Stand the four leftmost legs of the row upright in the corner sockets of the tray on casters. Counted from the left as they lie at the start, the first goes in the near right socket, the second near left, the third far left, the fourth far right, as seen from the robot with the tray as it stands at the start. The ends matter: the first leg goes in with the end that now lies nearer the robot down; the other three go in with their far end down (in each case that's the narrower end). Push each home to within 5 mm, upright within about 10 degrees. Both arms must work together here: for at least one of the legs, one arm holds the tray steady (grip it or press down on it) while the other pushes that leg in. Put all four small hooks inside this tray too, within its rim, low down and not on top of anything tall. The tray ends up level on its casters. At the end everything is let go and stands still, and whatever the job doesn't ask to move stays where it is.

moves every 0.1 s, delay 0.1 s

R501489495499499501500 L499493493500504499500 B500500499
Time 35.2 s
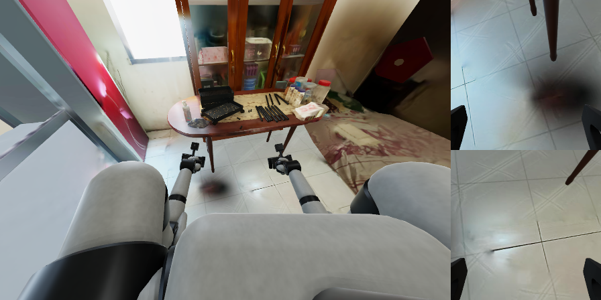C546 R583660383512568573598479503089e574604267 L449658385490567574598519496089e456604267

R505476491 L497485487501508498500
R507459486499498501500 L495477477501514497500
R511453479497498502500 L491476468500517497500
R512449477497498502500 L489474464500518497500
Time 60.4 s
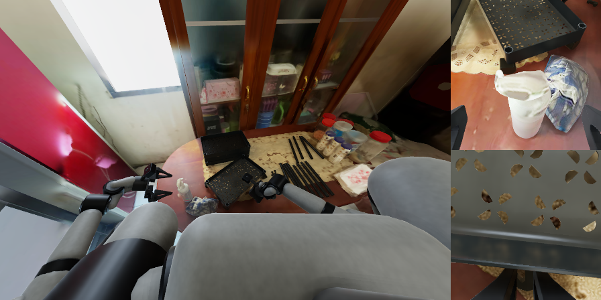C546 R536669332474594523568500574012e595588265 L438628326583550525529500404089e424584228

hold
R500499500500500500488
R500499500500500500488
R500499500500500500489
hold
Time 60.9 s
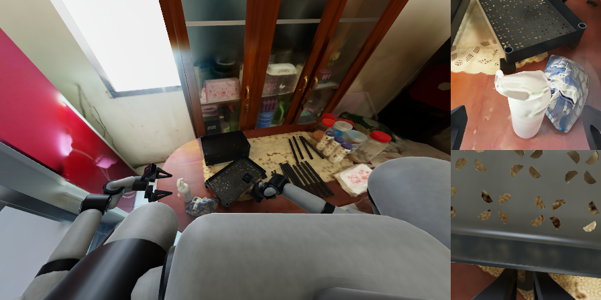C546 R536669332474594523568500574012e596588264 L438628326583550525529500404089e424584228

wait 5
R503491498
R505483496
R507468495
R510460495
R505456506
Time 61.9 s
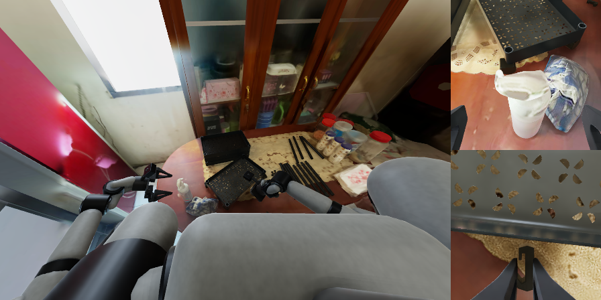C546 R537660331474594523568500574012e598586264 L438628326583550525529500404089e424584228

R501458517500502500490
R497472531
R491483540502503501490
R491495536
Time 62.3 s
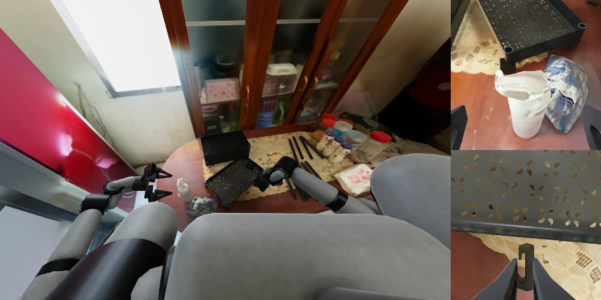C546 R537647339475594524569500572012e599583269 L438628326583550525529500404089e424584228

R491497535499503500490e484495529
R491497536
R491495538501503501490
R490495538501503501490
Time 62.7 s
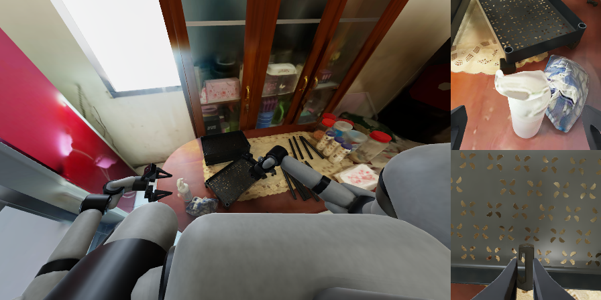C546 R535647352477594524572500569012e592582280 L438628326583550525529500404089e424584228

R490497537
R490496538501502501490
R490502536501502501490
R490510530500502502490
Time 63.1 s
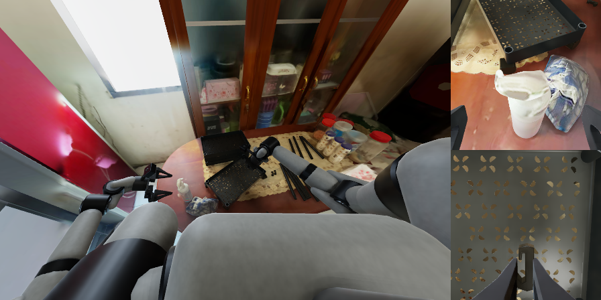C546 R533648366478594526575499566012e584580289 L438628326583550525529500404089e424584228

R493512524
R493507516
R494507509
R496510504500500501490
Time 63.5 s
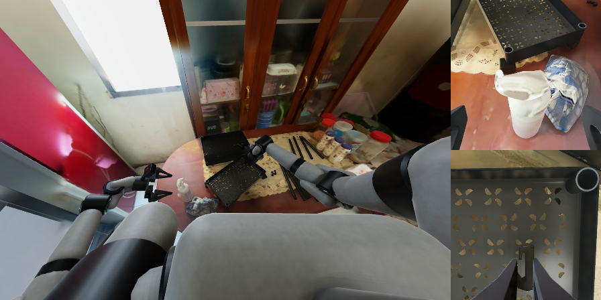C546 R531652375478594526576500565012e577578295 L438628326583550525529500404089e424584228

R499513501
R498511500
R498509500
R498507499
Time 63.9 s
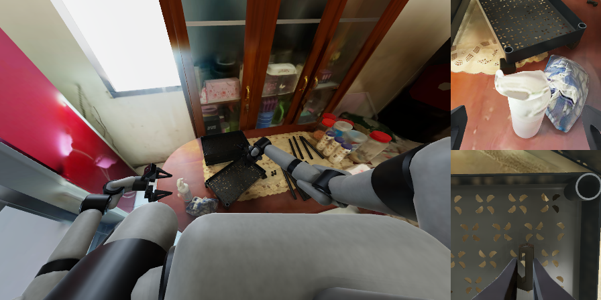C546 R531656376478594527576499565012e575578296 L438628326583550525529500404089e424584228

R498507499
R498508498
R498509498
R498506498499500501517
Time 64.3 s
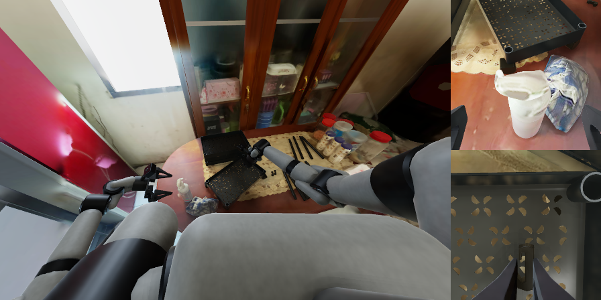C546 R531659377478594527576499565012e574578296 L438628326583550525529500404089e424584228

R498503498499500501517
R498500499499500501515
hold
hold
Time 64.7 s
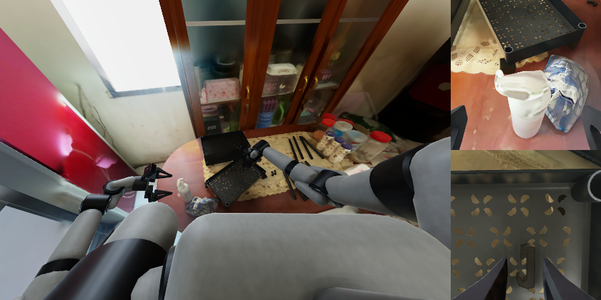C546 R530660376478594527576500565027e573579296 L438628326583550525529500404089e424584228

hold
hold
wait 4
R501488500
R502476500
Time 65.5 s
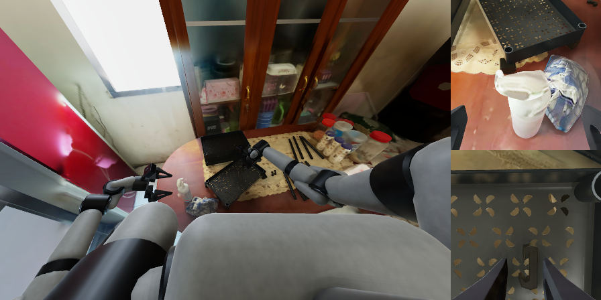C546 R530660376477594526576501565027e574578296 L438628326583550525529500404089e424584228

R513464500501495500523
R527461500502490499523
R541475498501487498513
R544491497500487498500
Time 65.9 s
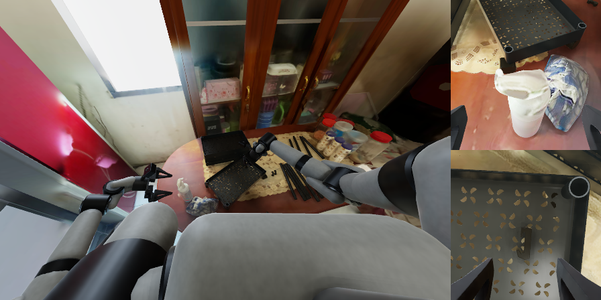C546 R534648375473593524570501572049e582573295 L438628326583550525529500404089e424584228

R537498497500489498500
R536499496500488498500
R537498496500486499500
R537498498500489499500
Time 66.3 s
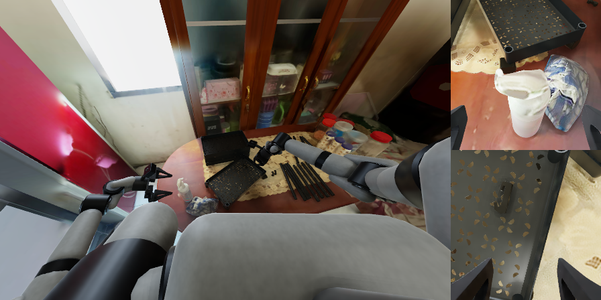C546 R547647373469593518555502583049e593565293 L438628326583550525529500404089e424584228

R540500497500490498500
R537500494500487499500
R534500495500488499500
R539500496500489498500
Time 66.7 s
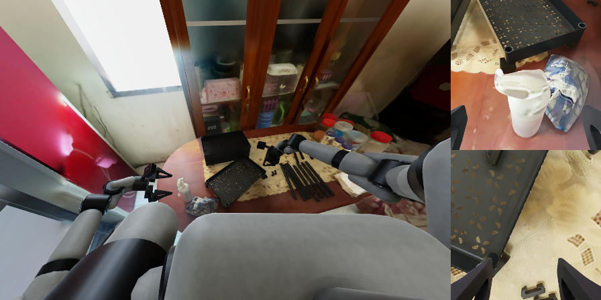C546 R560647372467593513540501592049e599559291 L438628326583550525529500404089e424584228

R537500495500487499500
R534499496500489499500
R536506498500491498500
R530512498500491499500
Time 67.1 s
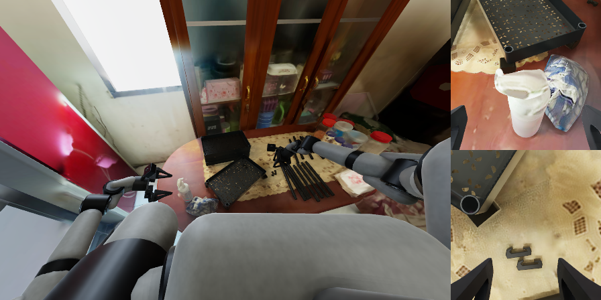C546 R574648371466594508524501597049e602557289 L438628326583550525529500404089e424584228

R526514496500492500500
R512512495499495501500
R504513497
R501513499
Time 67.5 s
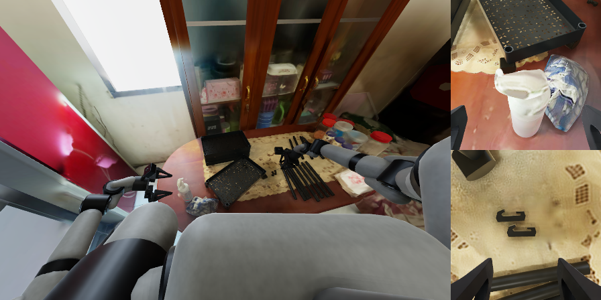C546 R584652370467594505516500599049e601558289 L438628326583550525529500404089e424584228

R501513498500499500500
R501512498
R501508500
R500506500
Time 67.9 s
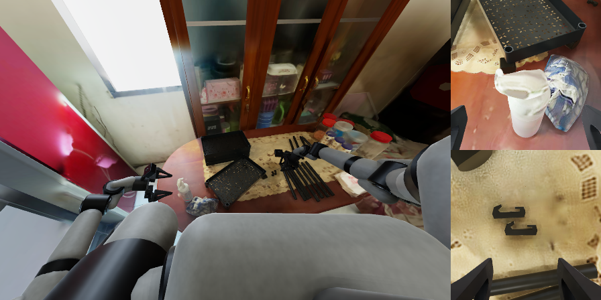C546 R585656370467594505515500599049e599561290 L438628326583550525529500404089e424584228

R500507499
R500508499
R500508499
R499504499
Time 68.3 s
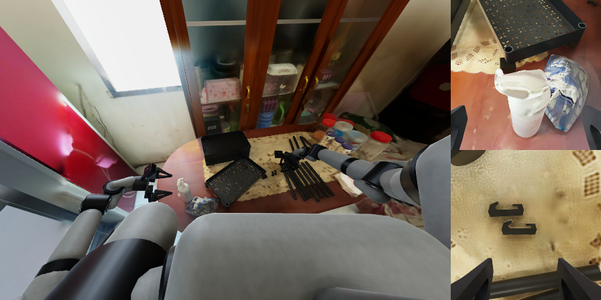C546 R585659370467594505515500599049e597563291 L438628326583550525529500404089e424584228

R499502499
hold
hold
R493506499
R488510499
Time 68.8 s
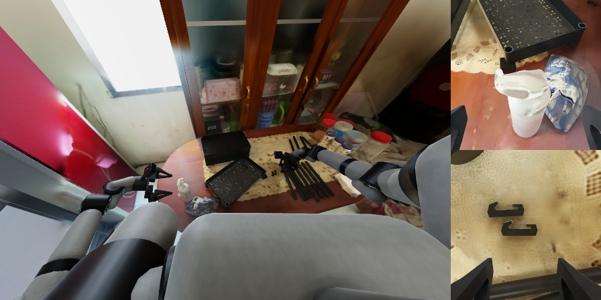C546 R585660370467594505515500599049e597564291 L438628326583550525529500404089e424584228

R486512498
R488510499
R494507500
R497507500
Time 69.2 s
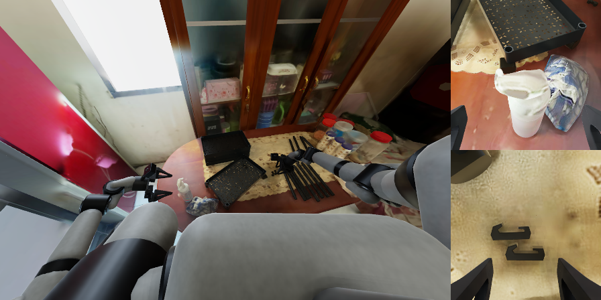C546 R580664369466594504514501599049e594566292 L438628326583550525529500404089e424584228

R498507501
R499508501
R497507502
R497505501
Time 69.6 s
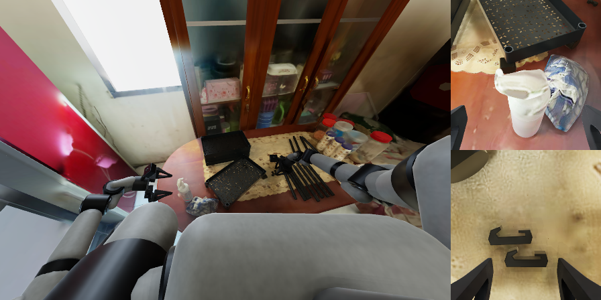C546 R580667369467594504515501599049e592568293 L438628326583550525529500404089e424584228

R497503501501500501489
R499503502501500501489
R500502501501500500487
R499501500500500500494
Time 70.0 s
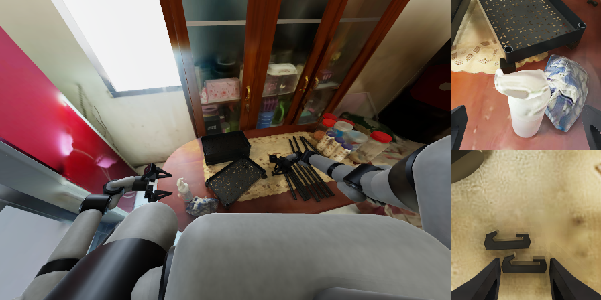C546 R580668369466594505515501599036e591569293 L438628326583550525529500404089e424584228

hold
R498499501
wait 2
R499499501501500500488
R499499501501500500488
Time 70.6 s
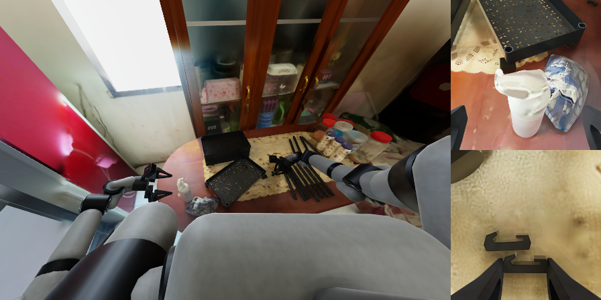C546 R580668369466594505515501599033e591569293 L438628326583550525529500404089e424584228

R500500500501500500488
hold
hold
hold
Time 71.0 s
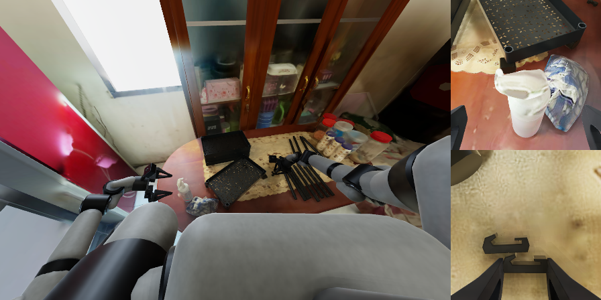C546 R579668370466594505515500599032e591569293 L438628326583550525529500404089e424584228

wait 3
R504491499
R507482498
R510464500
R511452501
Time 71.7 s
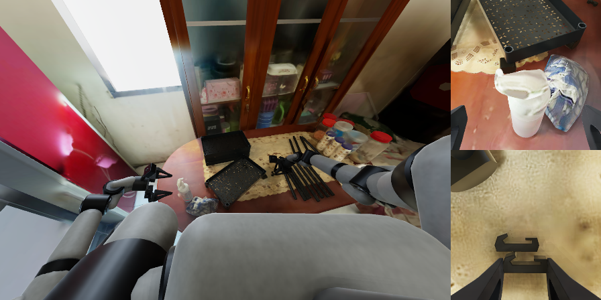C546 R579665367465593504514501599032e595566291 L438628326583550525529500404089e424584228

R494447505501503499490
R479453503501507499490
R465472501501508500490
R464488500501508500490
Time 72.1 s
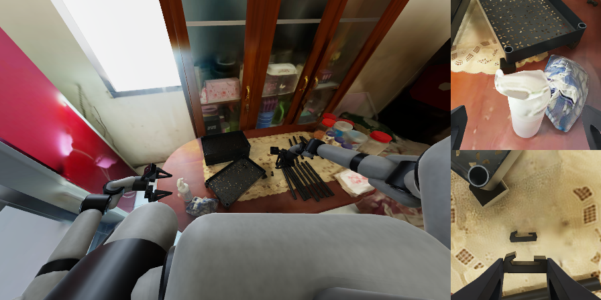C546 R574648367466594507521501598032e603556287 L438628326583550525529500404089e424584228

R466496499500509499490
R475496500500505500490
R470495502501505501490
R468496502501508500490
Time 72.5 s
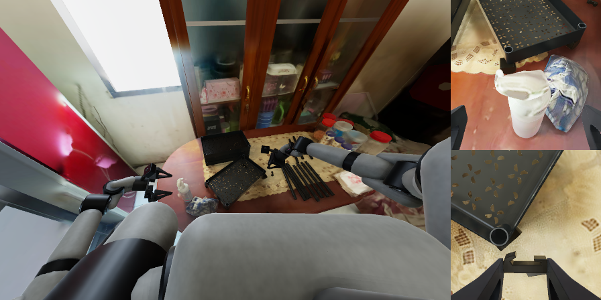C546 R563647366468594510532501595032e602557288 L438628326583550525529500404089e424584228

R459497499500509501490
R467497499500504502490
R471497499501505501490
R471498500501508500490
